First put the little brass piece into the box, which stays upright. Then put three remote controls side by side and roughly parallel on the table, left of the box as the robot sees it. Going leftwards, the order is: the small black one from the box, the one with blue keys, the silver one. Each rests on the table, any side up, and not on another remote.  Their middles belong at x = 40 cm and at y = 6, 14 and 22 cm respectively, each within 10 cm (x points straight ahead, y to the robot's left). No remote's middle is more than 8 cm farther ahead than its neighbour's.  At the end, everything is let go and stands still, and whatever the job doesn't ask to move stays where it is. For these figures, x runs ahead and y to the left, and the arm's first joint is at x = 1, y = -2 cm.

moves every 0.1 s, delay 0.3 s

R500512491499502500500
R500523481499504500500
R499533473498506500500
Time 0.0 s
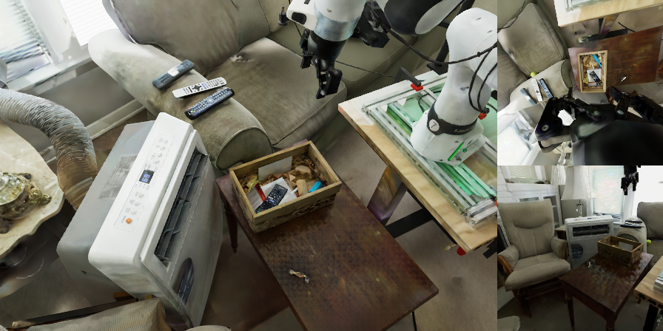C553 R535637418493598519532520407089e651540434

R499539467498508500500
R498541465497510500500
R498541464496511500500
R498531472496510500500
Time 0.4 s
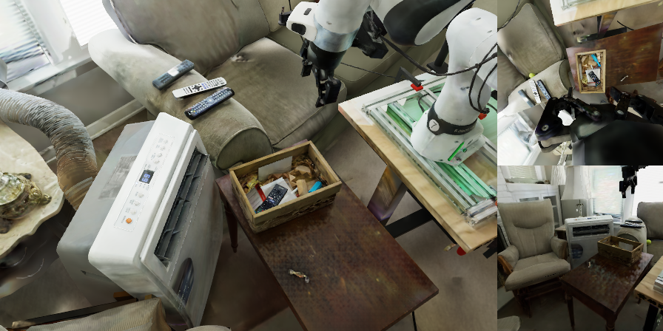C553 R535644413494598519529520406089e648539433

R498531472496510500500
R498532471496511501500
R498535467496512501500
R499530472497510500500
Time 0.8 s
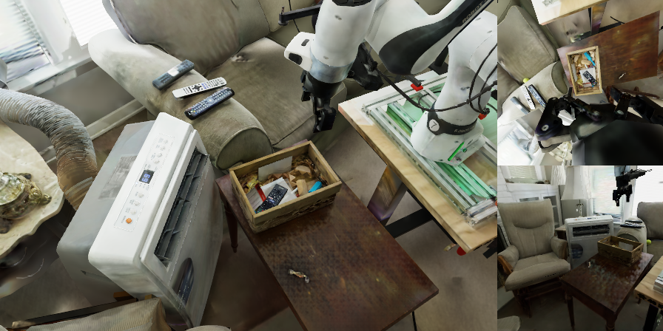C553 R535655405496598517521517404089e640539430

R499532472497510500488
R498533471497510500488
R498536467496512500491
R498529472497510500500
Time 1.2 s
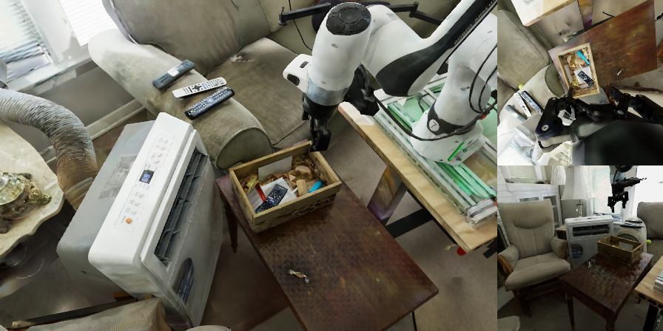C553 R535664397497599515513515402086e633539427

R497531471497510500490
R496532469496511500490
R495535466496512500493
R495529471497510500500
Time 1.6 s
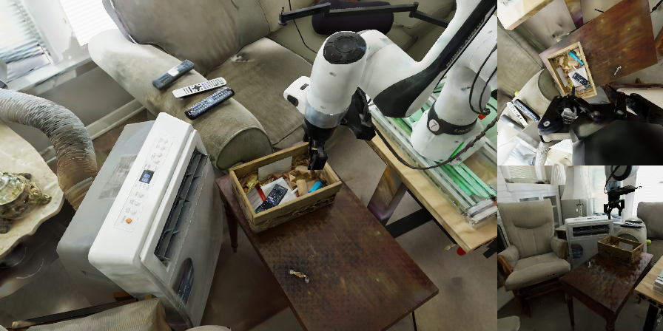C553 R536674390497599513504513401074e625540423

R495531470497510499491
R494532468497511500491
R494536465496512500493
R495530471497509500500
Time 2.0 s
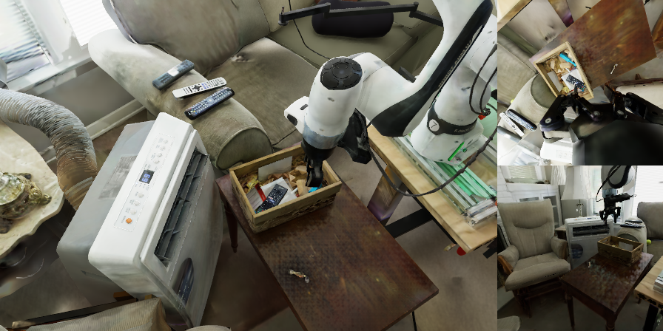C553 R536683383498599511495510401064e617543419

R495532471497509500490
R495533470497510500490
R494536466497512500492
R495530471498510500500
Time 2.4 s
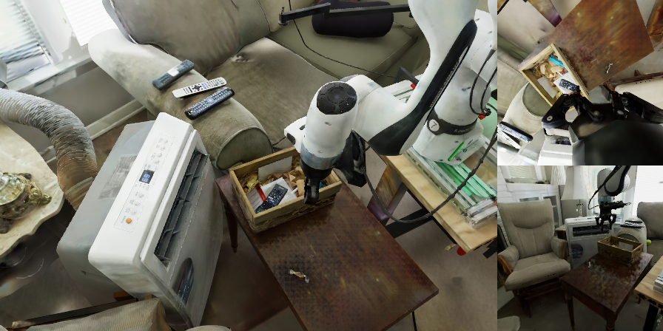C553 R536692375499600508487507401056e608546415

R494533471498510500494
R494535470498510500494
R493538468498511501495
R493532474498509501500
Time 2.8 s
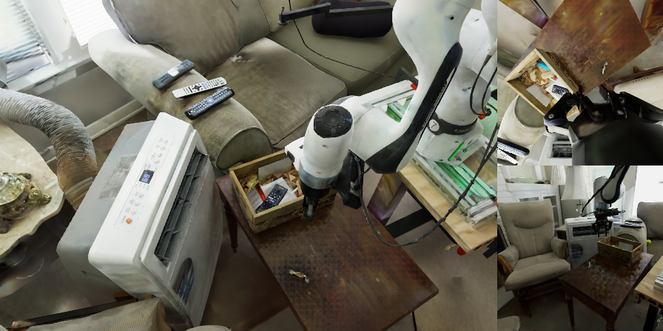C553 R536701367500600505478505403047e600551410

R493534475498509501500
R492536475498510501500
R492540473498511501500
R493533477499509500500
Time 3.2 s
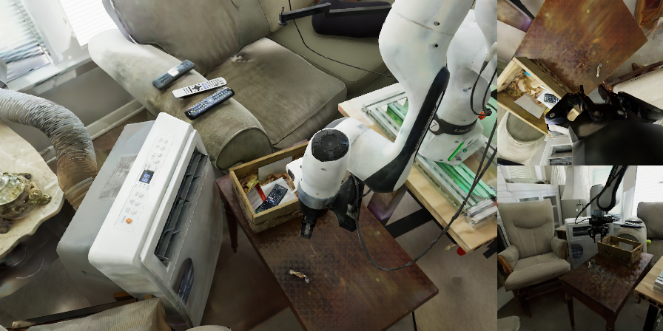C553 R536711359501600502469502405042e594558405

R493537477499507500500
R493538477499506500500
R492539477499505501500
R493537480500504501500
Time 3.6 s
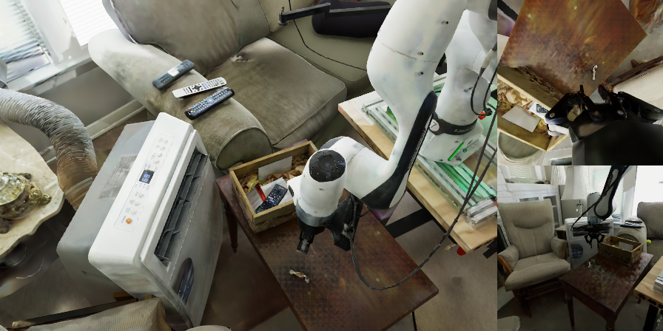C553 R536721353501600501462501407042e588565399

R494533484500503501500
R494528488
R493523491
R493519493
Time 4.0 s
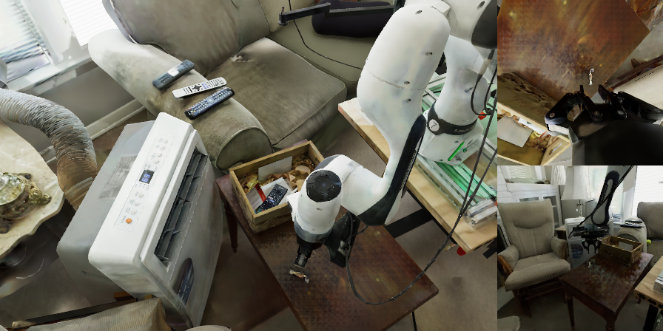C553 R536731347501600500460500408042e584572394

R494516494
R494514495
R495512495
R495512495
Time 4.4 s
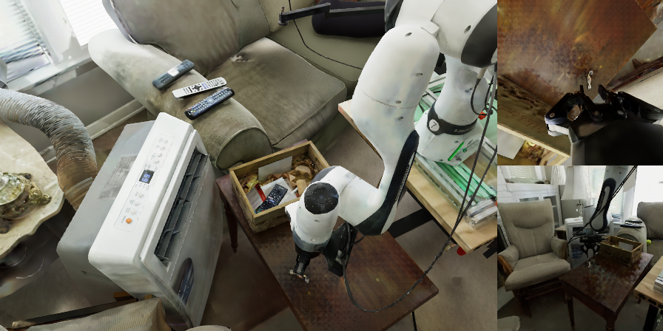C553 R535737346501600500460500408042e581578391

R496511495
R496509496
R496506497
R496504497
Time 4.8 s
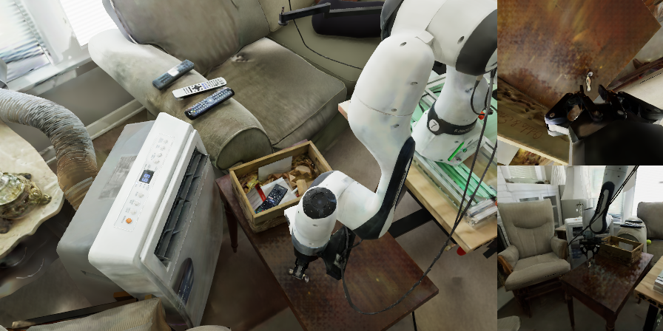C553 R535740345501600500460500408042e580580390

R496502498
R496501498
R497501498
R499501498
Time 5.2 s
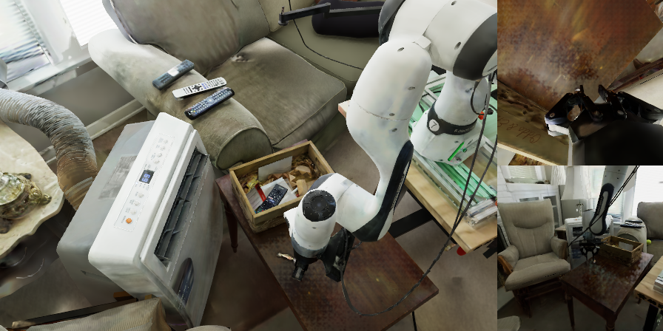C553 R535741345501600500460500408042e580582389

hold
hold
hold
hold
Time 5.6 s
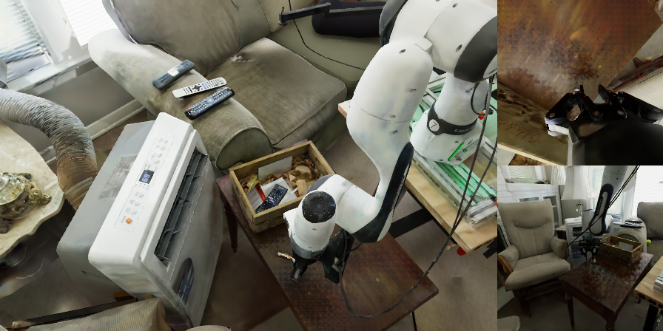C553 R534741344500600500459500409042e580582389

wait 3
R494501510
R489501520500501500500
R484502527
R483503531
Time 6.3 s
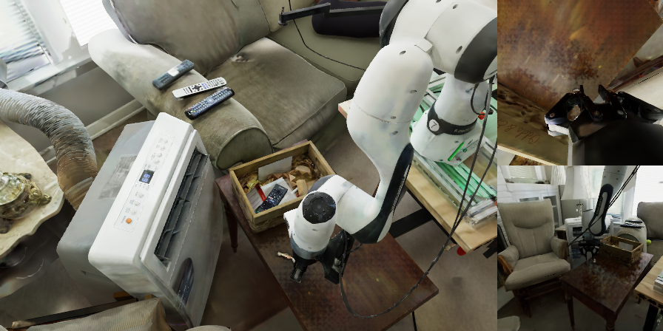C553 R534742344500600500458500409042e580582389

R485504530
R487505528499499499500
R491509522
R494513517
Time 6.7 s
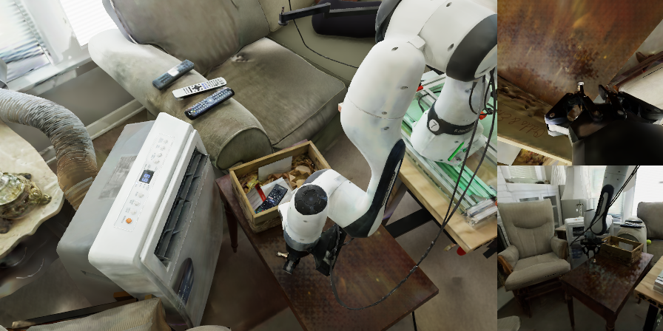C553 R528742352499600501455501411042e578583391

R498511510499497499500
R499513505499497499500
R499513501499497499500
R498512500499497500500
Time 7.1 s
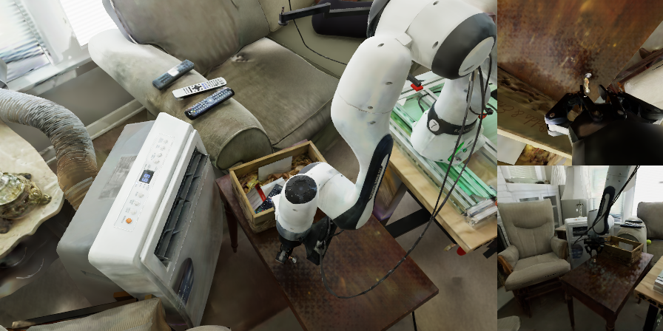C553 R526745358500600501454501411042e575584394

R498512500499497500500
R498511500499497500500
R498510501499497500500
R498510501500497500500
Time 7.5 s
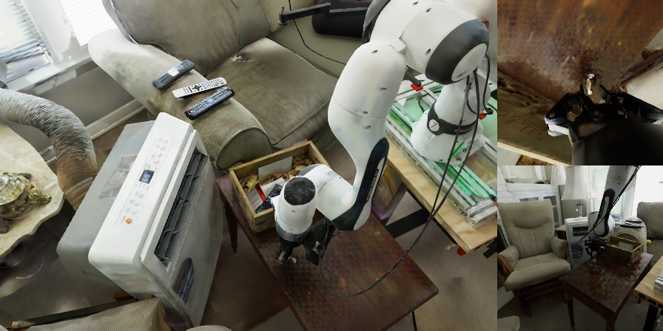C553 R526748358500600500454500411042e574587394

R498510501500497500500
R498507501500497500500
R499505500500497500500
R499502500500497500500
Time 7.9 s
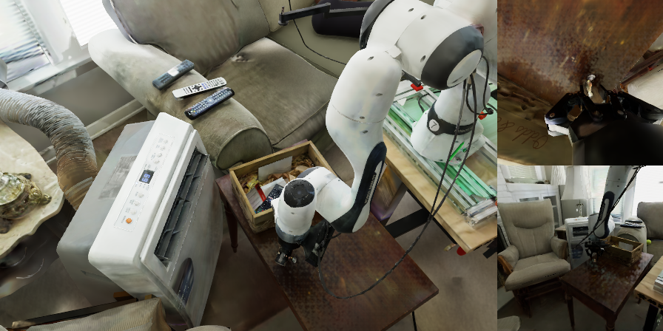C553 R526751358500600500454500411042e573589393

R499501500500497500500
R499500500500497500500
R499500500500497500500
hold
